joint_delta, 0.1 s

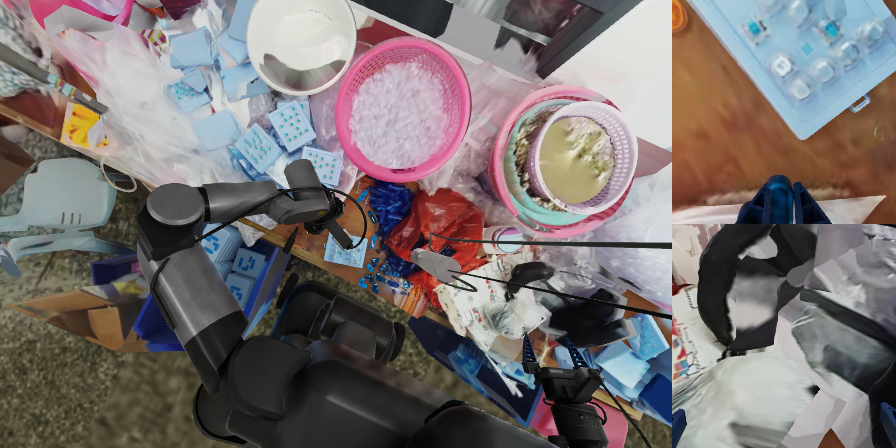R joints 25 -16 -49 -107 95 -73 17, 236 -427 153, 76 27 -60, 35 -94 2, 101. L joints -49 70 -73 -104 -97 -54 -19, 274 237 73, -10 -24 -97, -92 39 0, 11. Camera 228 191 993, 6 3 -100, 43 -90 0

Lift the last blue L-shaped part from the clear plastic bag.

L501497502506511496502489
